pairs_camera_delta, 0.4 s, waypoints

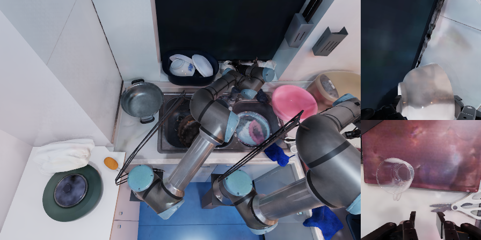R 851 88 951, 7 33 94, -99 13 3, 36. L 338 -344 1257, -45 -33 83, 31 81 49, 76. Camera 1004, 1 -48 -87

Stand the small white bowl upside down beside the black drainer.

R: position x=+59 y=+45 z=+18 rotation rx=-10.4 ry=+9.3 rz=+21.9 | L: position x=+0 y=+4 z=+10 rotation rx=+0.2 ry=-0.9 rz=+0.7 grip=-41
